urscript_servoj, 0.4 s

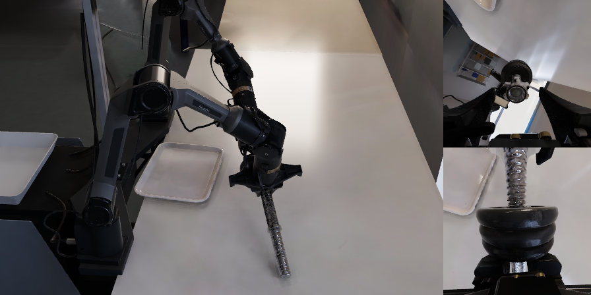R joints 10 109 -70 35 58 -114, 340 -136 86, -2 45 -89, 97 22 9, 22. L joints -24 105 -48 72 -54 112, 309 -16 151, 23 -90 -36, 80 39 -45, 85. Camera 327 -1155 841, -7 84 -53, 100 8 0
servoj([0.1761, 1.9092, -1.2292, 0.6184, 1.0167, -1.9951]) # right
rq_move(198) # right
servoj([-0.4158, 1.8340, -0.8351, 1.2579, -0.9480, 1.9474]) # left
rq_move(39) # left

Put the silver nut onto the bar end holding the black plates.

servoj([0.1728, 1.9027, -1.2362, 0.6281, 1.0194, -1.9990]) # right
rq_move(255) # right
servoj([-0.4125, 1.8514, -0.8424, 1.2593, -0.9684, 1.1803]) # left
